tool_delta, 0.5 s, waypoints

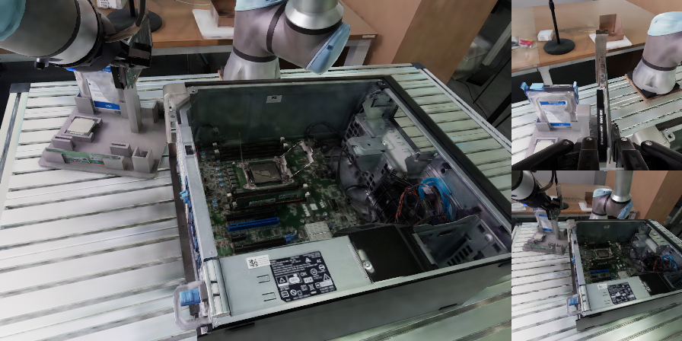R -169 279 467, 3 63 78, 100 1 -5, 16. Camera 512, 9 72 68, 99 -13 0

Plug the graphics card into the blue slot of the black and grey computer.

R504584454547499460485
